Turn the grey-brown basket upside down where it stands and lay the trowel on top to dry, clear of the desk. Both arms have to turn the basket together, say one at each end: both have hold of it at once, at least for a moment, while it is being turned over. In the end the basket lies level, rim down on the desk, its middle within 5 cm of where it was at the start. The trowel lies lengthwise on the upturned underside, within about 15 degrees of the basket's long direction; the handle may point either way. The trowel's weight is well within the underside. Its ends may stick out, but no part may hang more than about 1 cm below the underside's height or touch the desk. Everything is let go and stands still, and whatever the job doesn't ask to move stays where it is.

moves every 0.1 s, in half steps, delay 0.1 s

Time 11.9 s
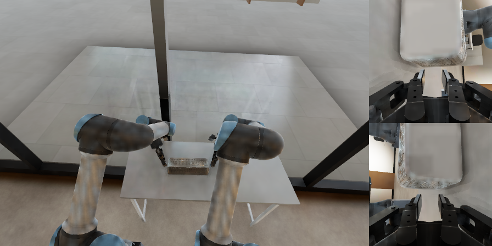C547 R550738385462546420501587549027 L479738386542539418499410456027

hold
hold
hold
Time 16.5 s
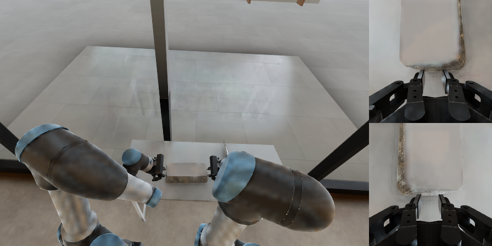C547 R545736373463589526498471596027 L479736372542588522501523403028

R495516488522500502500 L501514488524500498500
R495516488520500503500 L501514490522502498500
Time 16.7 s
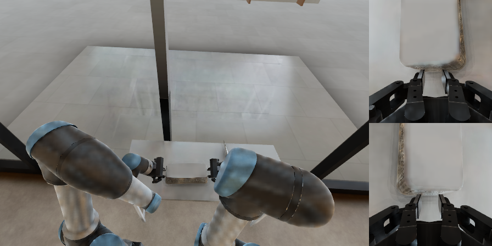C547 R545737372463588531498466594027 L479737371542587527501529404028

R495514490518500503500 L501512490520502499500
R495514490516500501500 L503510492518502499500
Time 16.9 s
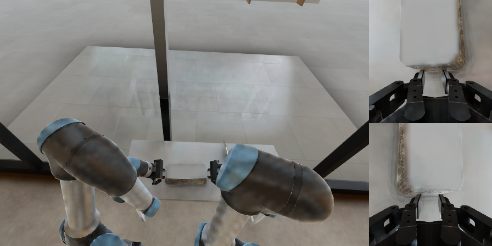C547 R544738372463586535498462592027 L479738371542585531501534406028

R495512490514500501500 L503510492516500499500
R495510490514500501500 L503508492514500499500
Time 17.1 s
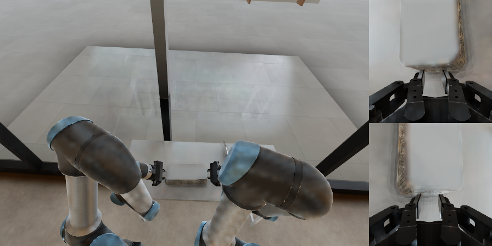C547 R544739371463585538498459591027 L479739370542584534501537407028

R495508492510500501500 L504506494510500499500
R495508492506500502500 L504506496506500500500
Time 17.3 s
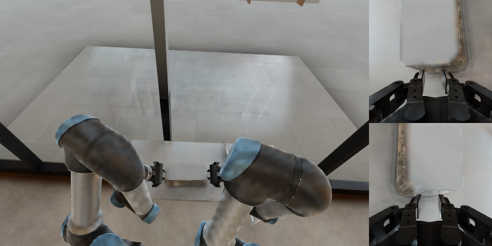C547 R544739371463584540498456590027 L478740370542583537501540408028

R496508494 L504506496
R496508494 L504506498
